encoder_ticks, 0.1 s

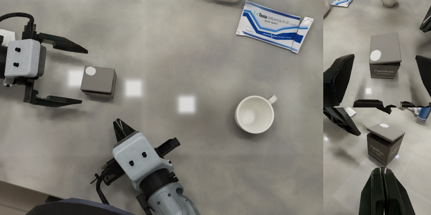R joints -13 -28 52 -46 19 45 -12, 173 49 66, 56 70 -44, 78 -62 0, 0. L joints -10 49 4 0 -24 3 -79, 227 136 70, 18 -90 -39, -98 -19 1, 75. Camera 157 8 710, 10 -2 -99, 31 -95 5
1905,1732,2637,1520,2267,2555,1907,0,1931,2601,2094,2053,1777,2084,1149,75

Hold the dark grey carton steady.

1905,1732,2637,1520,2267,2555,1907,0,1876,2500,2045,2258,1786,1903,1101,68
